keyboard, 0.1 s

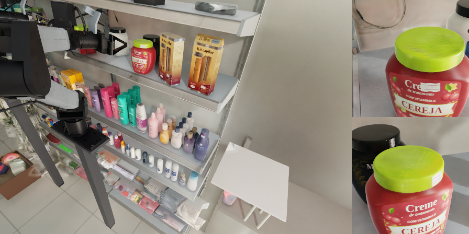R -219 193 722, 66 16 73, 74 0 -67, 98. L -592 193 941, 70 16 70, 70 2 -71, 98. Camera 600, 5 60 80, 100 -8 0

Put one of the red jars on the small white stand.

R> a2 f1 w2 e1 L> d1 f1 s1
